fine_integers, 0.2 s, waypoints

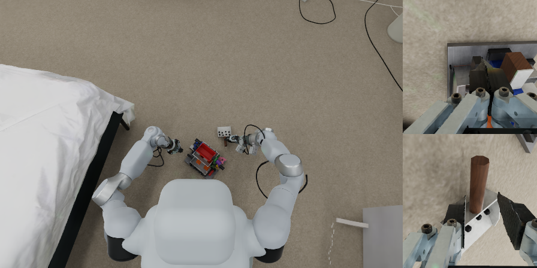R 532 -172 40, 22 66 -71, 9 72 69, 34. L 441 105 82, -1 -42 -91, 83 -50 22, 0. Camera 43 -14 1495, 34 0 -94, 1 -100 0
53154,-17191,3960,2418,27504,10970,3383,44086,10527,8153,24195,12967,-3065,0

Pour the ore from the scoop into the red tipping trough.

53032,-16675,3019,2433,27583,10926,3335,44086,10526,8153,24194,12953,-3073,0
